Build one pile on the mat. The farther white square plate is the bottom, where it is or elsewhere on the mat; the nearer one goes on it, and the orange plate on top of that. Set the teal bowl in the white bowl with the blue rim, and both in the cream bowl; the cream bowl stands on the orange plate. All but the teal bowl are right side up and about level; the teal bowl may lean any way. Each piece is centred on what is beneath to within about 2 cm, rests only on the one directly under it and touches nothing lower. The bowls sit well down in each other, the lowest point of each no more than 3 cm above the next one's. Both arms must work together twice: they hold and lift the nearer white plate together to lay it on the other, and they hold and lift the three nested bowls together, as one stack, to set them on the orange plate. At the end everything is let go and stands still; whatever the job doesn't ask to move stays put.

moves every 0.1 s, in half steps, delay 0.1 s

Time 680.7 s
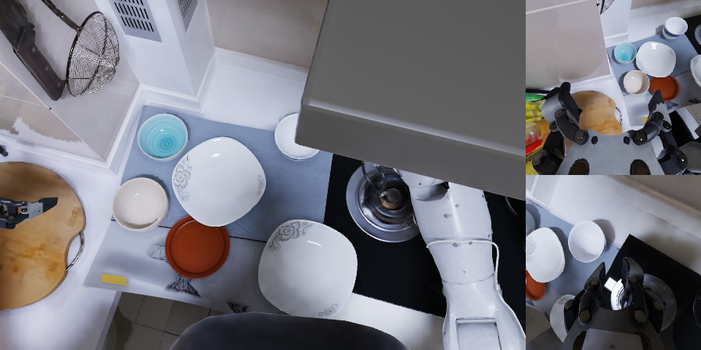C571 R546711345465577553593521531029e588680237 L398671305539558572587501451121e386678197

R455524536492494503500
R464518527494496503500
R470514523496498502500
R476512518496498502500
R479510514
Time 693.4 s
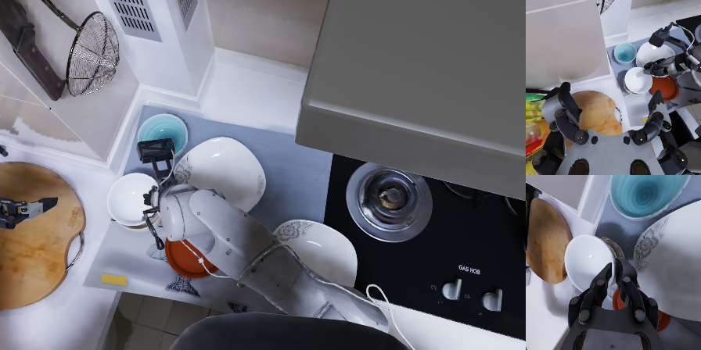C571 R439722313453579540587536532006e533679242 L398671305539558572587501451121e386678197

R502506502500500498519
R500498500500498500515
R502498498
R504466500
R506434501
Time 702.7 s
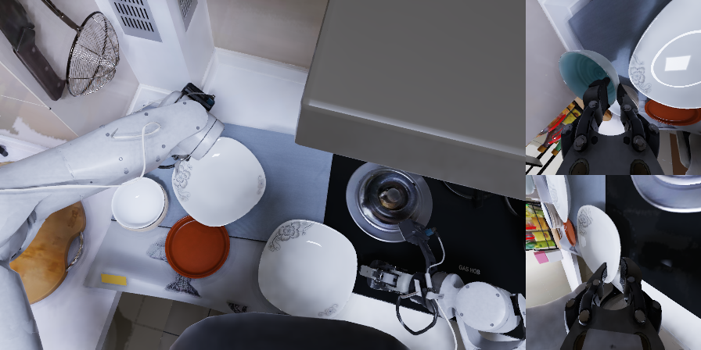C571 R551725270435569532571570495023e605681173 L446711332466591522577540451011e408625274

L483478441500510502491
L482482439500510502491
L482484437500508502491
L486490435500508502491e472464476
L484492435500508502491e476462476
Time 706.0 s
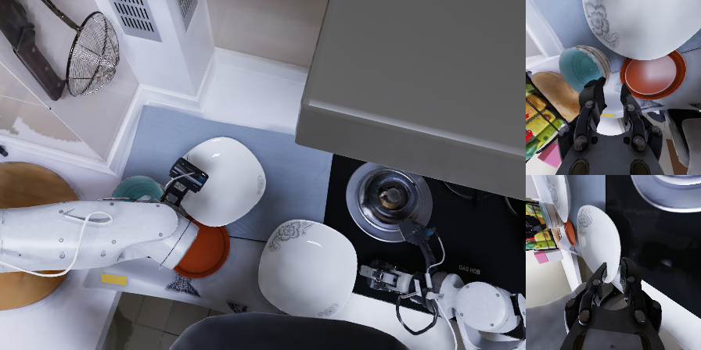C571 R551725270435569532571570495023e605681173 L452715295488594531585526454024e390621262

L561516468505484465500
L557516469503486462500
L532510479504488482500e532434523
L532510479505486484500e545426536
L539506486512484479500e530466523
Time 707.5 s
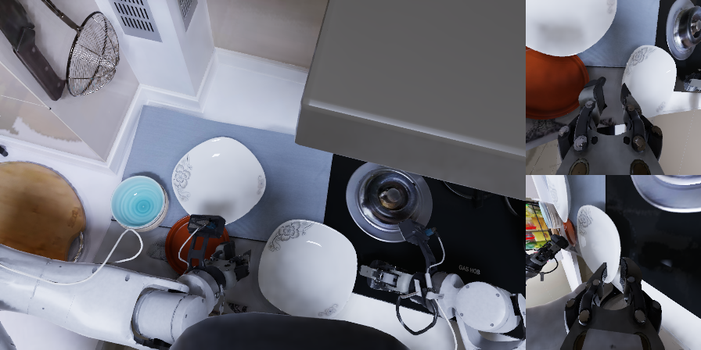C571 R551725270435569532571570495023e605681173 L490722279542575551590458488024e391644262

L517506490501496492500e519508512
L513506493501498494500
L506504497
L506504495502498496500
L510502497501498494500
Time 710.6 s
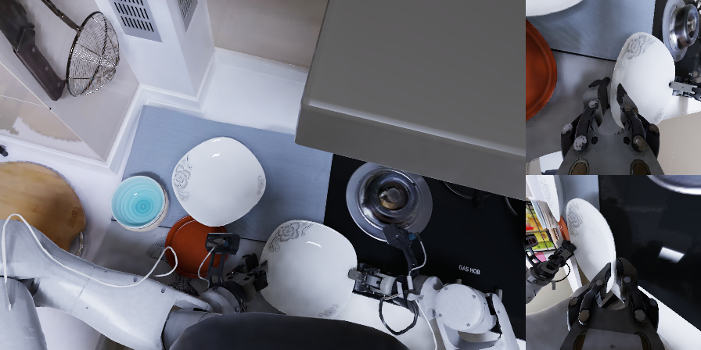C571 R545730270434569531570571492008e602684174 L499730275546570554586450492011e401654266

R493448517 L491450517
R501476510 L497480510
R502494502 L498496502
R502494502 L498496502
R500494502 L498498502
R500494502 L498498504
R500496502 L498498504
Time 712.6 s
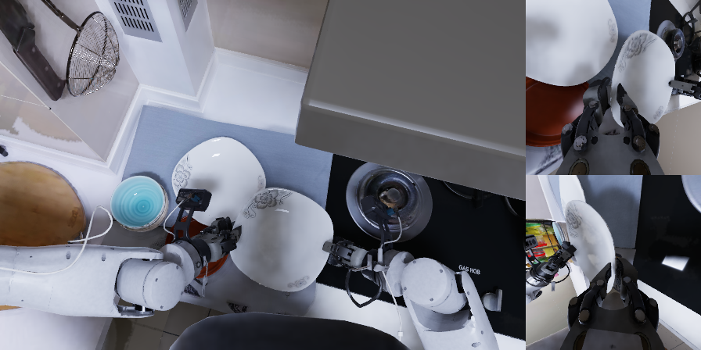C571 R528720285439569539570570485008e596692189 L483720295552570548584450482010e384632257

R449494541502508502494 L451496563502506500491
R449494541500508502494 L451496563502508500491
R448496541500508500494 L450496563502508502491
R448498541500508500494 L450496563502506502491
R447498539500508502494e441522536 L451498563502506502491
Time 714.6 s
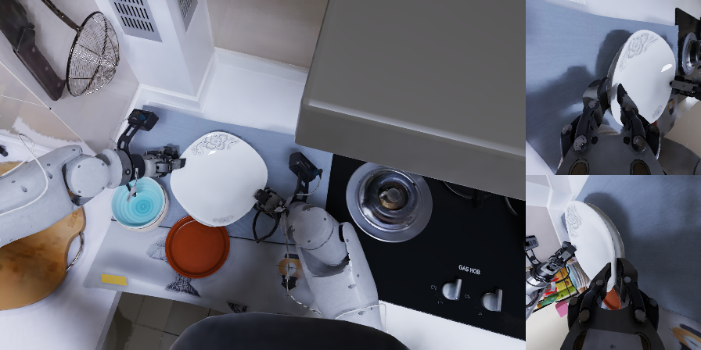C571 R494729314450569553564570470018e554703210 L450729335561570537579451464020e384634257

R494492497 L506492497
R501480492 L502480500
R509468489e491502491 L496466502
R509452493e488500497 L498448504
R499444492 L502440502
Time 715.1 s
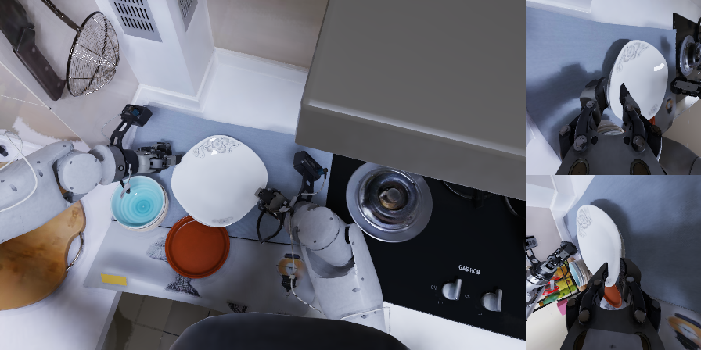C571 R496723313450569553564570469019e554703210 L448723336560571537579451464020e382632255

R494462497 L508458499
R494486501 L508484499
R496502496 L508500495
R494502497 L508500495
R494502497 L508500495
R494502497 L508500495
R496502496 L508500497
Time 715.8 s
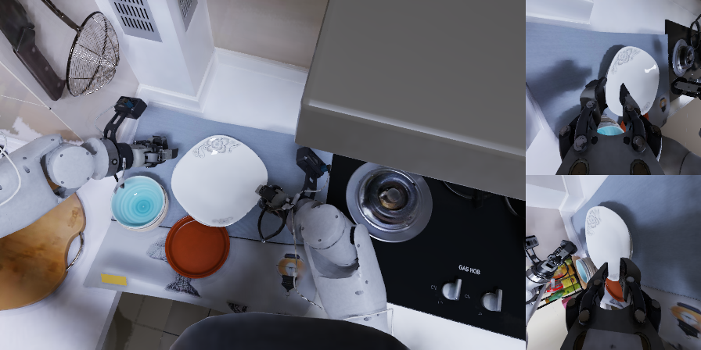C571 R496718313449568553564571470019e554702210 L448718336561570537579450464020e380630253

R498502498 L506500497
hold
hold
hold
hold
R491506487500494498500 L496488480498496502522
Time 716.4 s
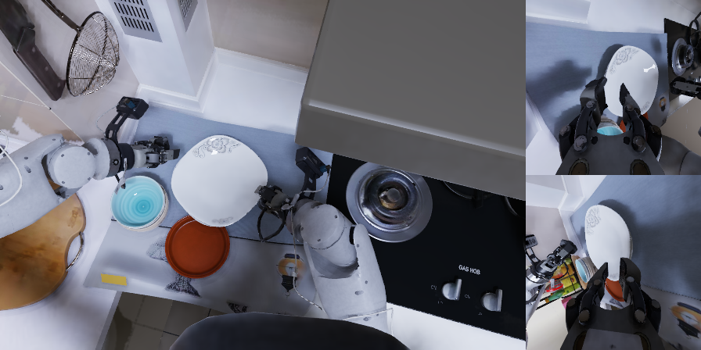C571 R496718313449568553564571470019e554702210 L449718336561570537579450463020e379629252

R486512473498490496500 L491476463496492504522
R485516465497488494500 L485464449494488505514
R485518465497486492500e488504483 L483462445494486505500
R482518461497486492500e482504482 L481462442496484502500
R476514460496486496500 L477464442494484505500
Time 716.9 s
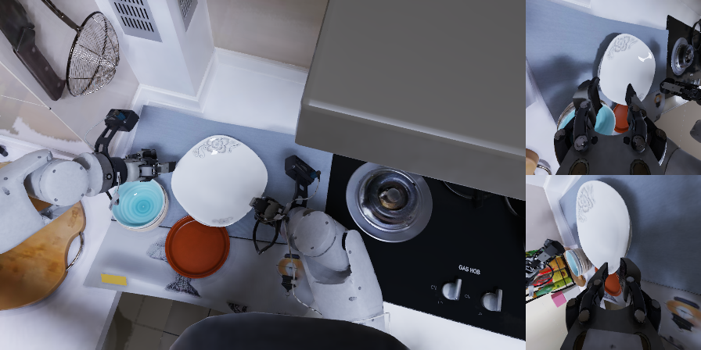C571 R492722305448572545571566475019e555703209 L445710324554574540584453475042e372627240

R478514460496486496500 L469470443492482505500
R482518461497486494500 L467472447494482505500
R482520461497484492500 L457480450495480507500
R482520459497484492500e495502490 L452486454495480507500
R483518463497486492500e491502489 L444500463493480507500
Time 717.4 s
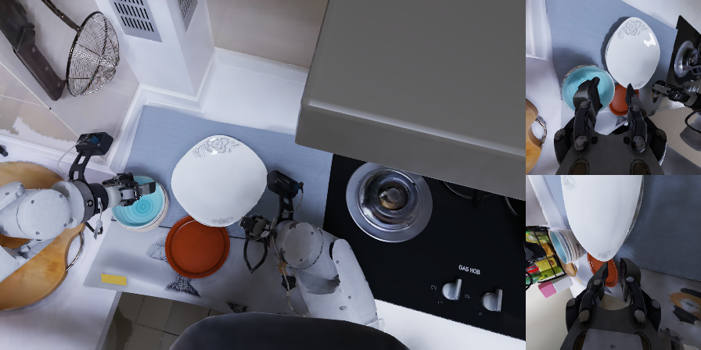C571 R487727295447577536577561484019e555703207 L435706310542580543590457493042e366627223

R476514460495486494500 L441510471493478507500
R479512466496486496500 L442518481495480507500
R488512475498490496500 L449522489494486505500
R495510484500494496500 L457522494494490505500
R495508486500494496500 L464520497496490504500
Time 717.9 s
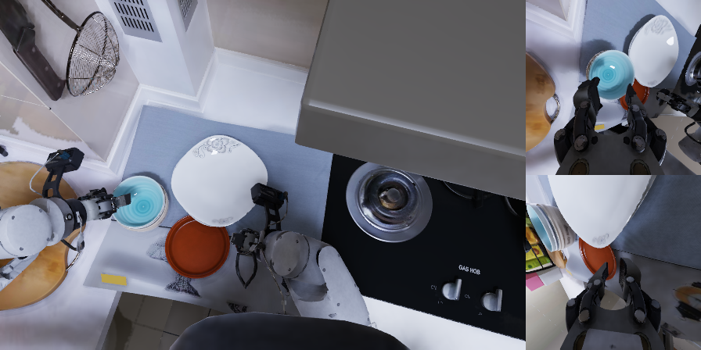C571 R482730287446579528580558489019e554703206 L422710305532584543592462507042e365628214

R497506486 L472518499498492502500
R499506490500496498500 L474518498498494502500
R499504492 L478514500498494502500e500490504
R499504494 L482512500e500490504
R500504496500498498500 L490510499
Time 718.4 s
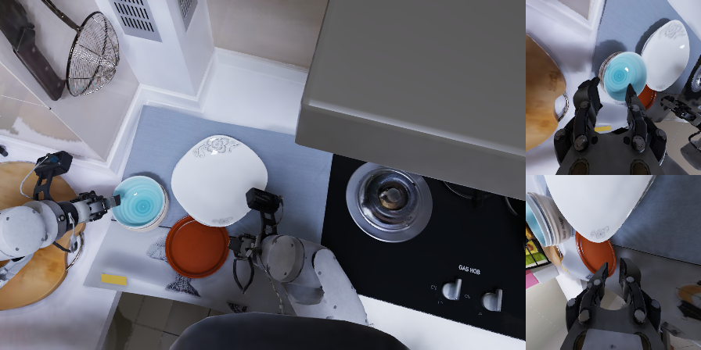C571 R481731285446580526581557491019e555703205 L417713305528585544592463512042e365628213

R500504496 L492508499498498500500
R500502496500498498500 L492506503
R499504494 L488506503498496500500
R499504494500498498500 L488508501
R499504494 L488508499
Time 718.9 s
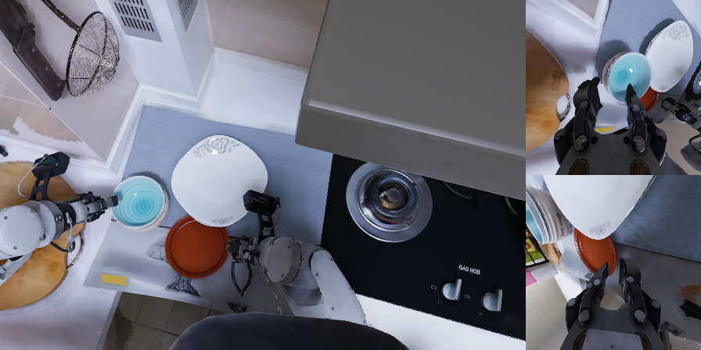C571 R480731284447581525582556493019e555703205 L415714306527586544592463514042e365627213

R502502498 L492506499
L494504501
L496504500
L498502498
hold
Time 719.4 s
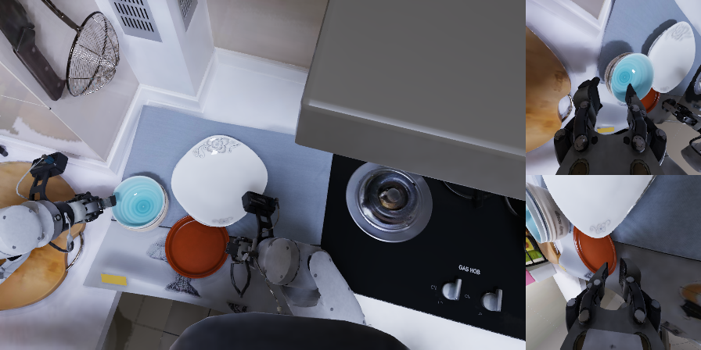C571 R480732283447581525583556493019e555703205 L414715305527586543592464515042e365627213

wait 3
R494516501498498502500
R488532501
R484538499
R480530498
R486516497500500502481
R492506497500500502481
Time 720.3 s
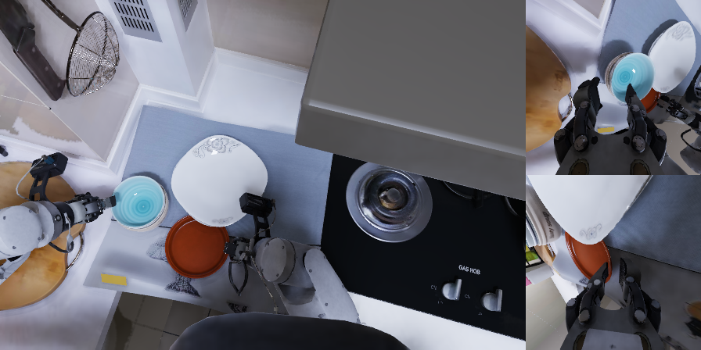C571 R478738284446581525582557493010e553704204 L414715305527586543592464515042e365627213

R494502497498500500491
R498504496498500500496
R498504498
R498504498
R491500485501500508496
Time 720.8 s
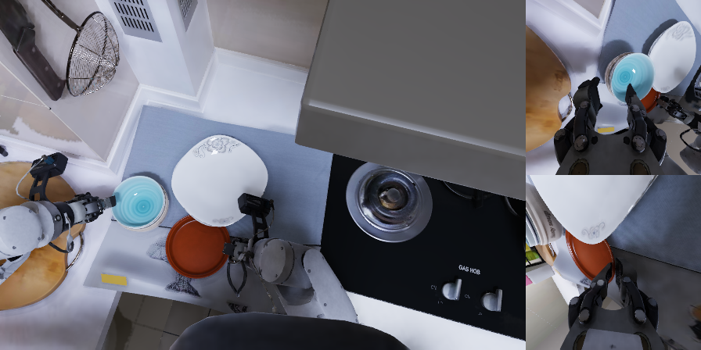C571 R477738284446580525582557493006e552704202 L414715305527586543592464515042e365627213

R484494473502500518496
R476482460502500524496
R476470462504502526496
R486450475501500516496
R497436490
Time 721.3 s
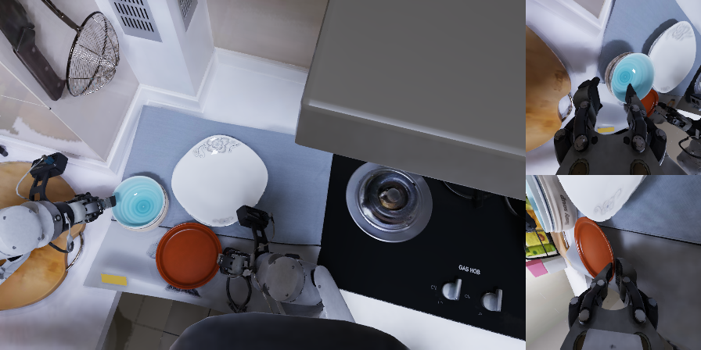C571 R472733276433570525571570494005e552704194 L414715305527586543592464515042e365627213

R498450504
R497476506
R498494502
R500494502
R500496502
R500496502
R500496502
hold
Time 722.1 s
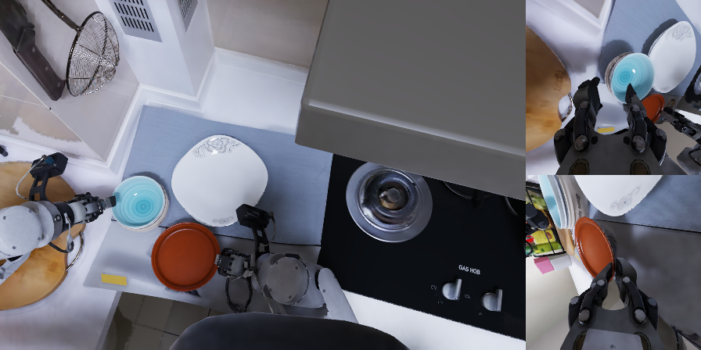C571 R472727277433570526571570494005e552704195 L414715305527586543592464515042e365627213

hold
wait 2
R506494520
R514490541
R522488560
R522486566
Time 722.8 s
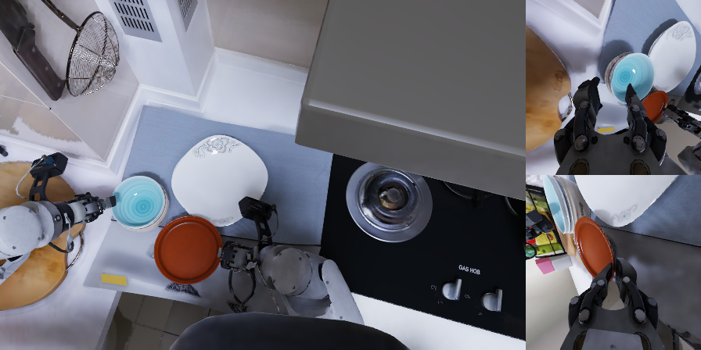C571 R475725283433570526571570495005e552704200 L414715305527586543592464515042e365627213

R522488570
R522488570502502502497
R522490570e520486560
R522492568e524484564
R531498572
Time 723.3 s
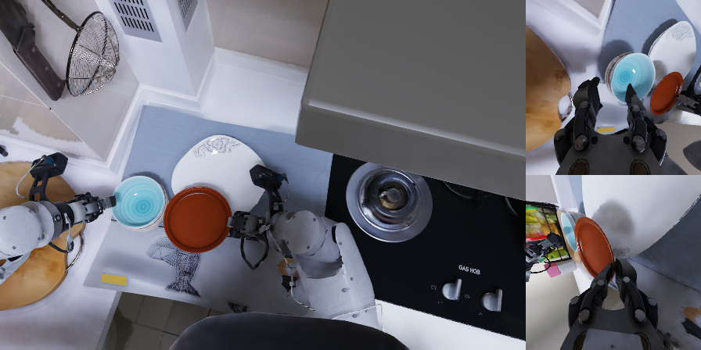C571 R480722299432568526570571495005e554701214 L414715305527586543592464515042e365627213

R529498572
R526498570
R522498568
R520508560e515476549
R517518555e514476543
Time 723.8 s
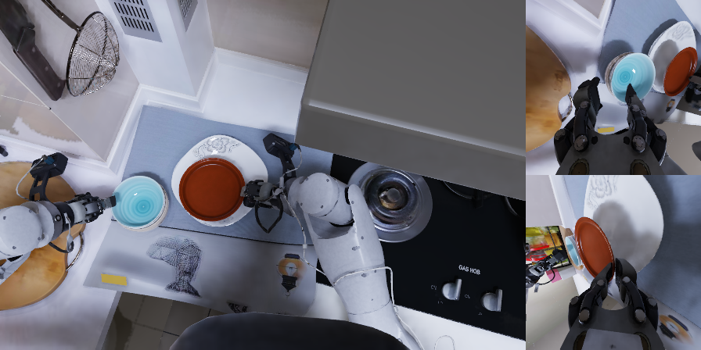C571 R486722316432568527570572495005e556696226 L414715305527586543592464515042e365627213

R520536538
R512544525
R505540512
R498532504
R498514500500500500514
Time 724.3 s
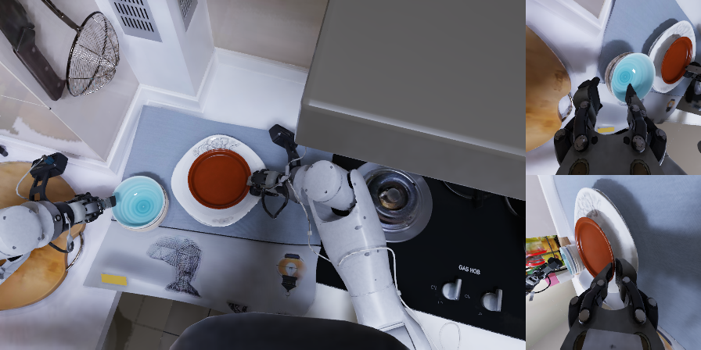C571 R489730322432568527570571496005e557694231 L414715305527586543592464515042e365627213

R500502498500500500511
R502498498500500500508
R504502498
R510468497
R516436497
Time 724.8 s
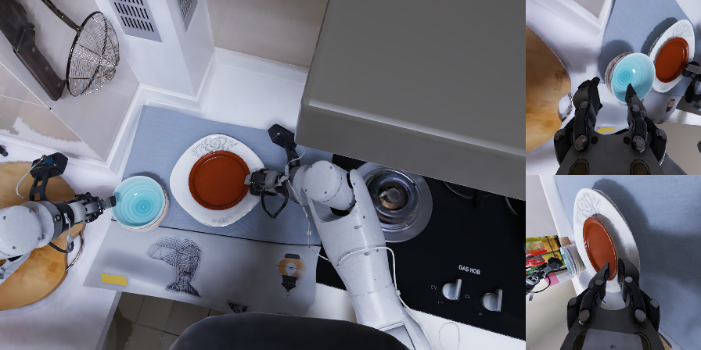C571 R489728321432569526570571495014e557694231 L414715305527586543592464515042e365627213

R512448503
R507482505e515496507
R502504500e510498503
R504506502
R502506500
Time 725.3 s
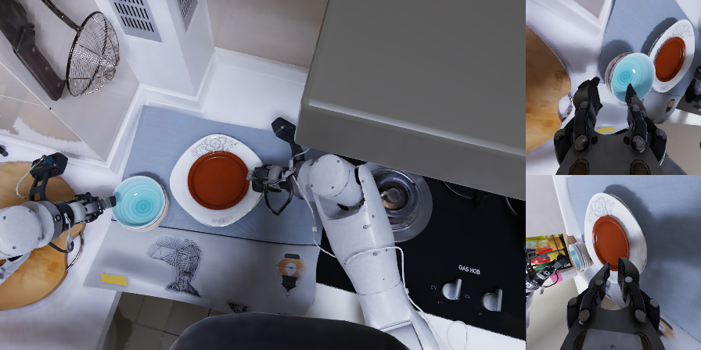C571 R490721322432568527570571496014e559693232 L414715305527586543592464515042e365627213

R502504500
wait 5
R479498494503500494529
R457496488507502489529
R432486480509498489519
R426484477509498487500
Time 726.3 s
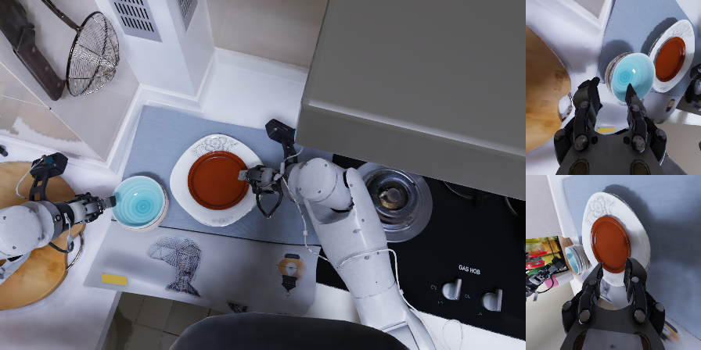C571 R485722320438572531575566497042e557693232 L414715305527586543592464515042e365627213

R426482479511498487500
R424480479513498487500
R426482479513498487500
R424480479511498487500
R424480481511498487500
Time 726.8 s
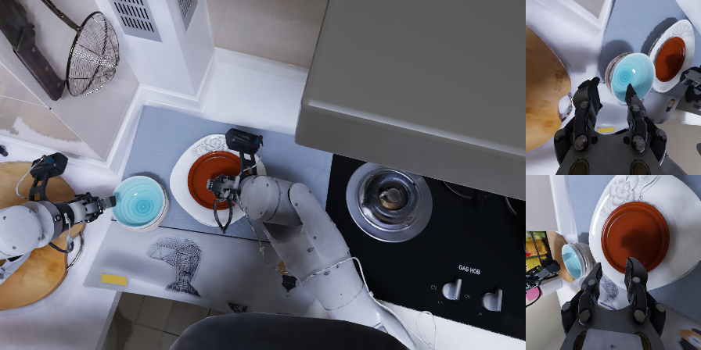C571 R468720316449577538584555502042e548692233 L414715305527586543592464515042e365627213

R424482481511498487500
R430484480511498487500
R438484484509498489500
R451486486507498491500e453490496
R461488490505498493500e459492492
